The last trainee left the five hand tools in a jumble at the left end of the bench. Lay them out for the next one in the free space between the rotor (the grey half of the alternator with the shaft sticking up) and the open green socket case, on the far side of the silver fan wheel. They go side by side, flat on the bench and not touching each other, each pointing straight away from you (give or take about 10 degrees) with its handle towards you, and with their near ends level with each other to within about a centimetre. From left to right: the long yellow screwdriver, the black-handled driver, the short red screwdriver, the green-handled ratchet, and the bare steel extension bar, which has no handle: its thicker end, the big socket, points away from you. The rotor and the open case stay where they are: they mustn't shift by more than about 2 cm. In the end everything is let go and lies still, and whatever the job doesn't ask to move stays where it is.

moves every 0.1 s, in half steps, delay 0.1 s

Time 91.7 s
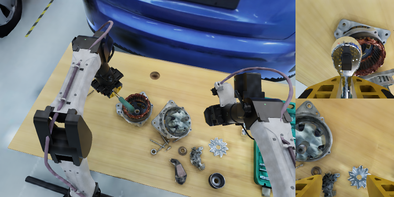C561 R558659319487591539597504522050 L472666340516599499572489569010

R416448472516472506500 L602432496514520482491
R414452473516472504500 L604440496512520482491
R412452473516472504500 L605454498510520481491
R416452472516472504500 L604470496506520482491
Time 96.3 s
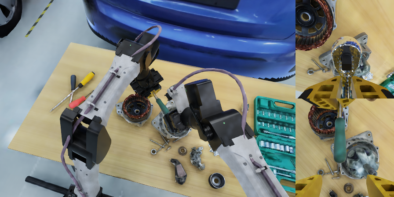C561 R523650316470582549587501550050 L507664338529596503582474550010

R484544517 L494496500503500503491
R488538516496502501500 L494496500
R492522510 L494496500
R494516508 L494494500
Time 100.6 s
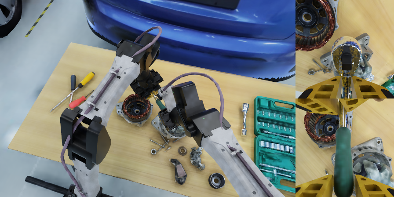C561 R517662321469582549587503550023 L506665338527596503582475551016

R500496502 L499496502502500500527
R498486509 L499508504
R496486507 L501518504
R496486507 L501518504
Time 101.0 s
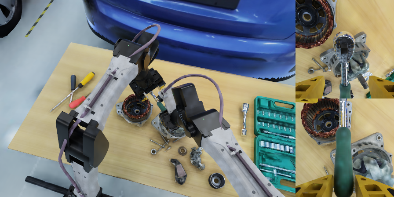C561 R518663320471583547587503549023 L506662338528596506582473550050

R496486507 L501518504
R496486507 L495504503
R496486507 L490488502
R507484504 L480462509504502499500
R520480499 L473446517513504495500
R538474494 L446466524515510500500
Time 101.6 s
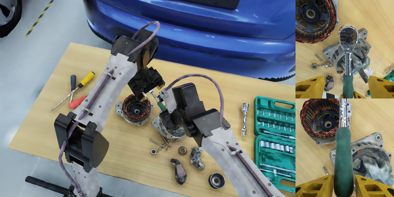C561 R519663321471583548588503548023 L504656336528596506583473548050

R546468488505500503490 L425484530514518505500
R541466481505498503490 L425502530511522510500
R547454484505500505490 L431520530510528514493
R558450483505504503490 L435530529508534516493
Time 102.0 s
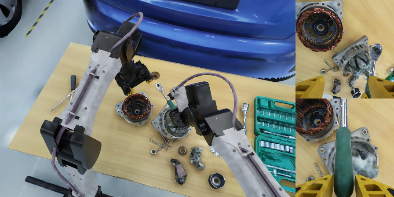C561 R527662321473583549589502545023 L494652339528595511586470541048

R557452487505504503490 L442534523506532517500
R556442494509508504490 L440540522503532518500
R557434498509510504490 L440544522501534518500
R554428501511512503490 L442546523499532519500
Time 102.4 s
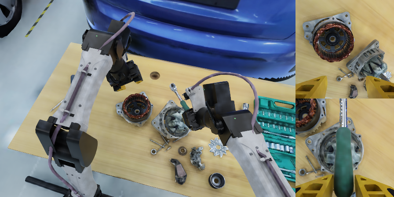C561 R539659319478585548593503538023 L485654342523596513593474526044

R557420506514514505490 L438554524495534520500
R562420507515514502490 L438562524489536519500
R562424507515514502490 L440566524487532520500
R564434506513514503490 L440568532488534518500
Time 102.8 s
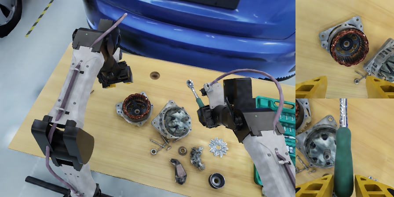C561 R551654319484585549596503527023 L476655343518598512598481510044

R569442505513516501490 L439564534492536517500
R565446504513514501490 L441560534494534516500
R565458504513514501490 L438560532494536516500
R569466505512514499490 L439564534493538514500
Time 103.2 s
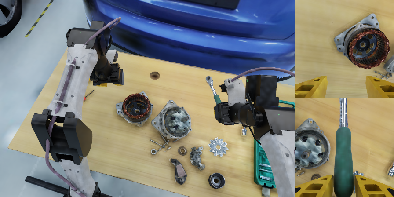C561 R564651319490585552599503514023 L467659346512599509599488494044

R566472506510512499490 L441566534493536512500
R564484508510514499490 L439568534491536513500
R565496510510514499490 L436568533491538513500
R558508510508514500490 L440566532491536513500
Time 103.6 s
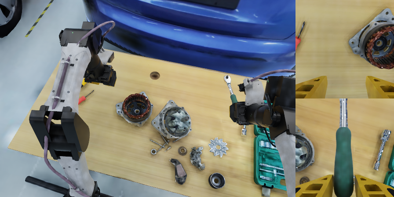C561 R577650319497584554600502503023 L458663349508599508597494477044

R552536503502514501490 L436566533491536513500
R546560501499516502490 L436564533490538511500
R541564500497516503490 L440564532490534511500
R534574497494518501490 L438566532488536509500
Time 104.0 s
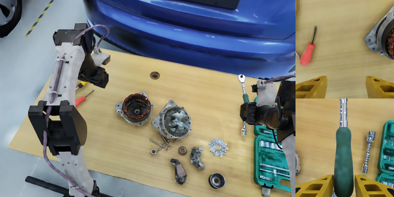C561 R587655321503582558600501493023 L449667352503600506592499461044

R531580498496522501490 L438568532486538510500
R526578495497522503490 L440568530486536508500
R521584495495522503490 L438574524484536508500
R517586496497524503490 L438576522483538506500
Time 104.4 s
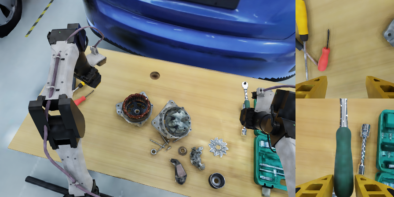C561 R592667321509582557599500484023 L440672357499600504584503445044

R511578495497520503490 L443574519483534506500
R506576492495516503490 L443584519483532504500
R503566495496512501490 L445588518485528504500
R499558496496510501490 L448590515484524502500
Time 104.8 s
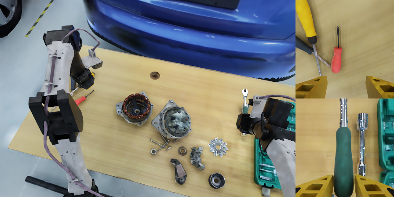C561 R594679321513582556597501476023 L432677359496600501573504432044

R497552495496506501490 L458590513486518502500
R497544497 L470586510487512499500
R496536499 L481582507489506499500
R496532499 L485584498487502497500
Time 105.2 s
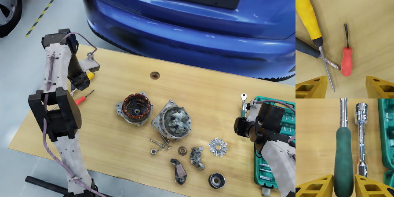C561 R595686320515582555596500473023 L427682362494600502567505426044

R496526499 L487584491483500496500
R495522497 L487580489483500496500
R494522500 L490580492485498498500
R494522500 L489586490485498498500
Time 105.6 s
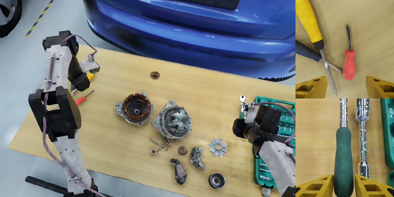C561 R595689320515582555596500472023 L426685363494600502565505425044

R496524499 L491584488483498496500
R493522498 L493576487484498496500
R493516498 L491570490484498496500
R495510497 L493566487484498496500
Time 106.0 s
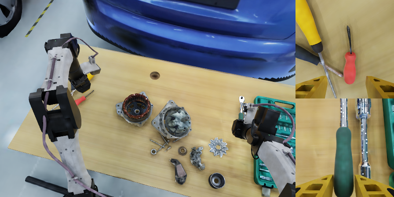C561 R595692320515583554596500472023 L426688363494600502565505424044

R496508499 L491562490484498496500
R496508501 L491564490484498496500
R494506501 L491564490484496496500
R494508501 L491564490484496496500
R496508501 L491562490484496496500
R496508501 L491562490484496496500
R496506499 L491562490484496496500
R494506501 L491562490487496497500
R494506501 L491562490487496497500
R496506501 L493554489487498497500
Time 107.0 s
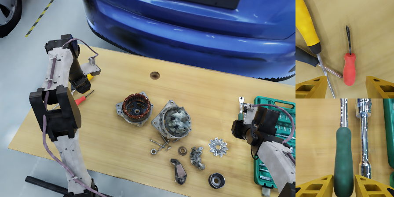C561 R595692320515583554596500472022 L425690362494600500565504424044

R496506501 L496550491489498497500
R494506501 L496550493489498497500
R494506501 L496548493489498497500
R496506501 L494548493489498497500
R496506501 L494548493489498497500
R496506501 L494548493489498497500
R494506501 L494546493489498497500
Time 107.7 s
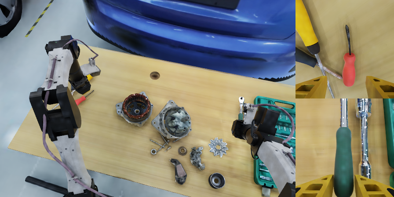C561 R595692320515583554596500472022 L425690362494600500565504424044

R494506501 L496546493489498499500
R496506499 L497536495491498498500
R496506501 L497524497494498500500
R494506500 L499524496
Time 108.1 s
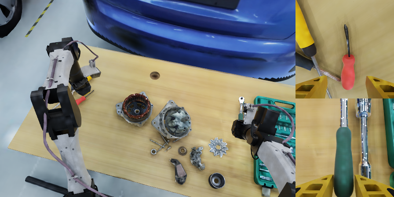C561 R595692320515583554596501472022 L425693362494600497566502425044

R494506500 L497524497
R496506499 L499524496
R494518501502500501490 L497540495495500495500
R493532504504500501490 L494556491496500493500
R488546503504500501490 L492572486496502491500
R488552501502498501490 L495572479495502489500
R485540500 L500554484497502488500
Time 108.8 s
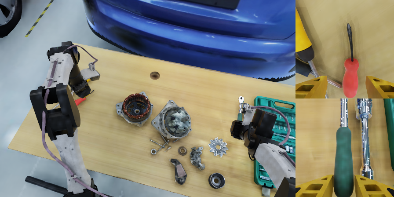C561 R595696321517580558596501472022 L423699361495600498566502425044

R485532500500498502490 L505544486499502488500
R486526503504498501490 L506536492501502487500
R485526504 L506534490499502488500
R484522500 L507522494499502490500
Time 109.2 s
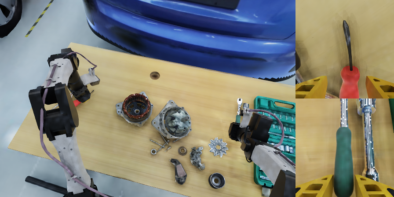C561 R595700322517578560596501472022 L422706360497600497565500424044

R484518500 L507522494499502490500
R486516503502496501490 L507526494499502490500
R486512503 L507524494500502492500
R485512500 L507520494498500492500
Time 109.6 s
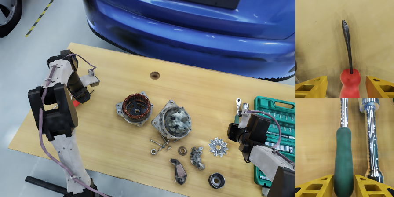C561 R595702322517578560596501472022 L422707360499600498564499423044

R489508499 L507510494500500494500
R494504500 L505504495504500493500
R496504499 L503498495507502494500
R496504499 L503492497507500494500
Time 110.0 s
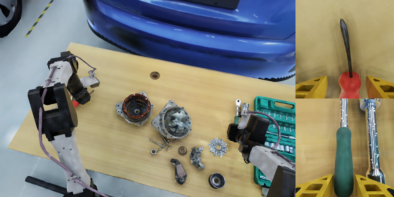C561 R595703322517578560596501472022 L422709359500600498564499423044

R492504500 L505482503507500494500
R492504500 L505482503507500494500
R492504500 L505484503507500494500
R492504500 L505484503505500497500
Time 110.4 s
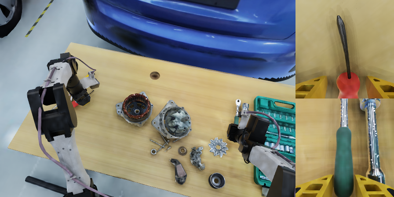C561 R595703322517578560596501472022 L422710358500600498564499423044

R492504502 L505484503505500497500
R492504500 L505484503505500497500
R494504500 L505484503505500497500
R494502501 L505484503505500497500
R494504500 L505484503505500497500
R494504501 L505486503505500497500
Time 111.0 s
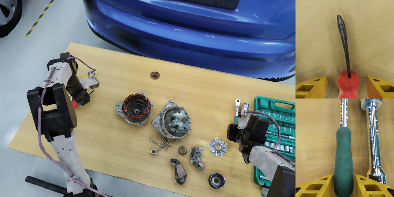C561 R595703322517578560596501472022 L422709358500600499564499423044

R494502501 L505492503
R494502501
R494502501
R494502501
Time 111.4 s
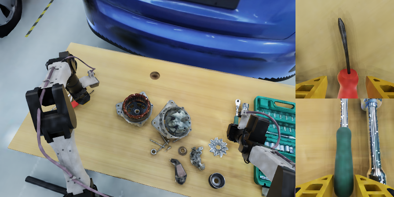C561 R595703322517578560596501472022 L422708359501600501564500423044

R494502501
R494502501
R496502499
R496502499
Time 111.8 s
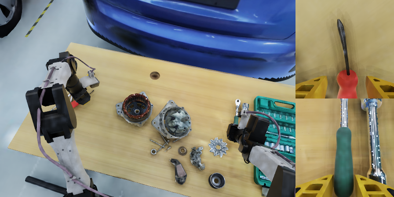C561 R595703322516578560596501472022 L422708359502600501564499423044

R496502501
hold
hold
hold
R500502498498500500514 L500500500500500500460
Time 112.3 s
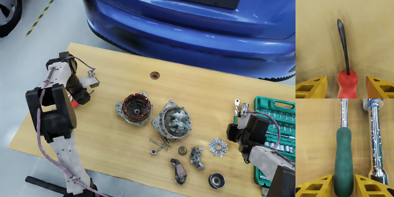C561 R594703322516578561596502473022 L422708359502600501564499423044

R500502498498500500508 L500500500500500500460
R500502500498500500506 L500498500500500500478
L500500500500500500477
L500500500500500500477
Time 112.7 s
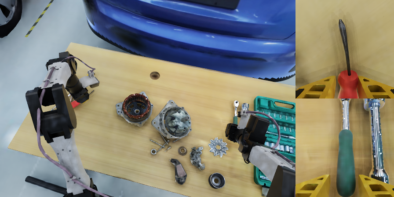C561 R594703322515578561596502473031 L422708359502600501564499423023

hold
hold
R502482501 L500486500
R504464501 L500472500
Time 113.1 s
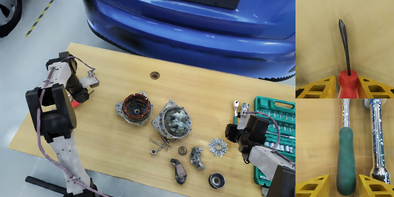C561 R594704321515579559596502473031 L422708359502600501564499423023

R504428507 L499446502
R504390517511500495500 L498420509
R479360522520500497500 L510392516510498498490
R449354519523500500500 L527378516513494495490
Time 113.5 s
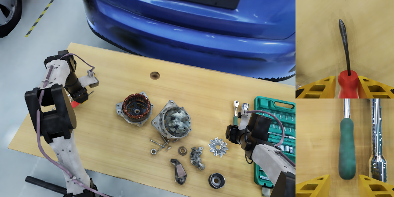C561 R593699318513583554596503473031 L423702356503600496564495423024

R426380511522500507524 L544394511512490491490
R425404507523504510524 L556414508511486485490
R430422501520508515513 L567430503506484482490
R451446496514508513500 L556452508505488486490
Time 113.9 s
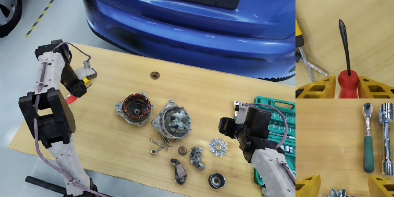C561 R581683320508578562597507478054 L427688355509600499567494426024

R448456491514508513500 L560454507505488486490
R439458489512506515500 L565448502504486483490
R423456483513506517500 L576440497503484481490
R448468482510506514500 L561448505506488484490
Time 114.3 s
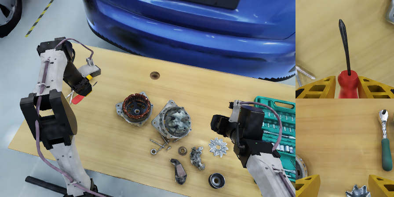C561 R571676320503574567597515479054 L435683353517599498571487431024

R447472481510508514500 L563450504506486484490
R441474478508508514500 L568452499501486481490
R424466478511506518500 L580450492498484478490
R452472481510508514500 L565460498500488484490
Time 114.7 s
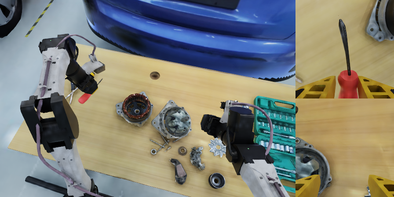C561 R560671318496571570596523482054 L444677351525597500574481435024

R456472480508510514500 L565456498500488484490
R447472481508510514500 L570456490497486480490
R429464479510508516500 L580450490496484478490
R454472483509510512500 L564458494499488482490
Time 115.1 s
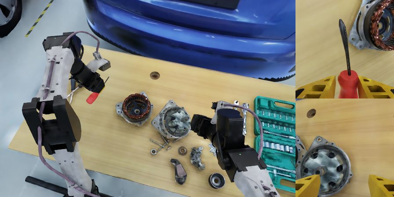C561 R549667317490568573594530484054 L453672349533595500576474440024

R459472484510510514500 L566458491499488482490
R453468485510510516500 L569460488500488477490
R433460482513508517500 L582458481500486475490
R455466487512510513500 L566468485499490480490
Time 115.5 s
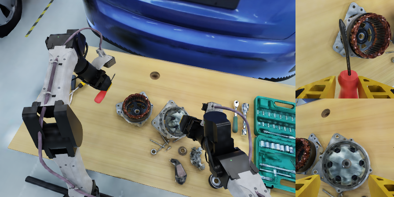C561 R539663315485565575592537486054 L462666347541591503577468444024

R458462490514512515500 L568470484495490479490
R452454492515512517500 L572472483490490476490
R435448488515508519500 L584468480487488474490
R457452495514510515500 L569474486491492480490
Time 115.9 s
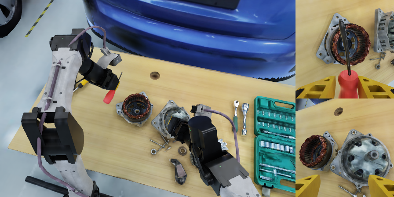C561 R528661312481562576590542488054 L471661345549587504576460449024

R457444501517512518500 L564474485487490481490
R447436503520512520500 L564476485481490482490
R428432502520510522500 L574474483477490481490
R428440508518510520500 L581474485481490482490
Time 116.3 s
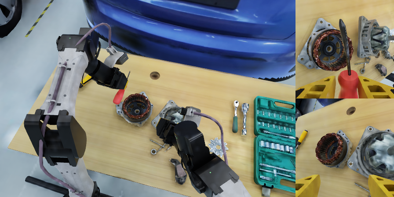C561 R518656310476556579587549491054 L480658342556583501574451455024

R435454513513512517500 L580478492483492484490
R446462514510512514500 L571482494486492485490
R468466512509512512500 L551486497491494488490
R478470520509512510500 L546492501494494491490
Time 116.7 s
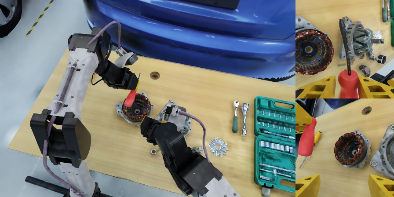C561 R505653311473552581584555493054 L490655339561579497572442462024

R482474525508510508500 L543498497496496493490
R478478528508508506500 L543502491495498495490
R481480523508508506500 L538502488493498496490
R486478518508506506500 L532500490493498496490
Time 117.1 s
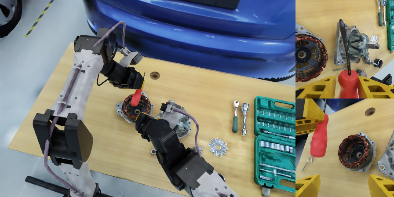C561 R503653314474551582583555492054 L494655340563578498572441463024

R490478517508506506500 L529502491495500497490
R492480518506506507500 L527504491
R493482520506506507500 L527506491
R495482520506506507500 L525508492
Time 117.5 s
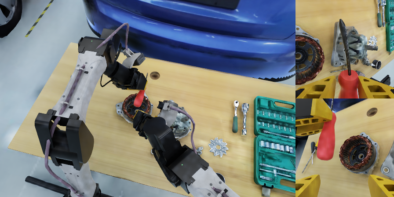C561 R501654316474550582583555492054 L496656340563578498572441464024

R496480517506506507500 L523506492
R498478515506506507500 L519502493
R499476513506506507500 L517498494
R501474510508506506500 L515498494
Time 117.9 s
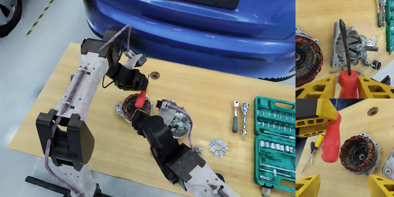C561 R500655317474551582583555492054 L498658339563578497572440464024

R500474508508506506500 L515496494
R502476508506506507500 L515498494
R504478509505506505500 L515498494
R504478509505506505500 L515498494
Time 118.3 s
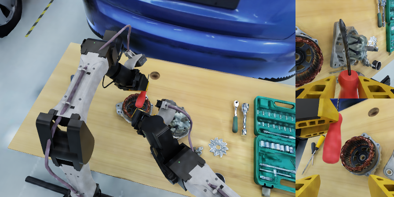C561 R500654317474550583583556493054 L498658339563578497572440464024

R502478508505506505500 L515498494
R502478508505506505500 L515498494
R502478508505506505500 L513498495
R502478508505506505500 L508498498
R502478508505506505500 L504498499
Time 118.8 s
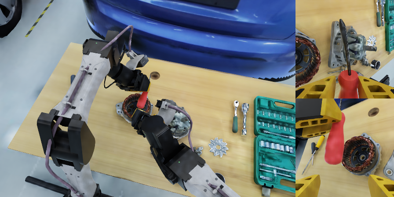C561 R500654317474550583583556493054 L499657339563577496571440464024

R504478509505506505500
R504480507505506505500
R503486505503504503500
R503488503503504503500
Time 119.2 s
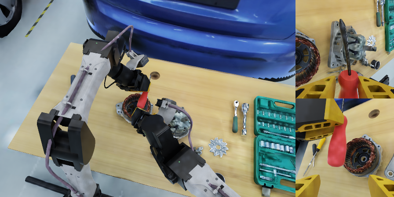C561 R500653318474549583582556493054 L499657339563577496571440464024

R503488503503504503500
R503490503
R503490503
R503490503
R503490503
R503490503
R502492501
R500492502
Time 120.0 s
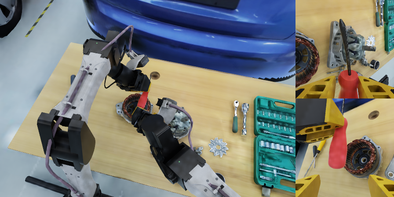C561 R500652318475548584582557492054 L499657338564577496571439464024

R500494500
R500496500
hold
hold
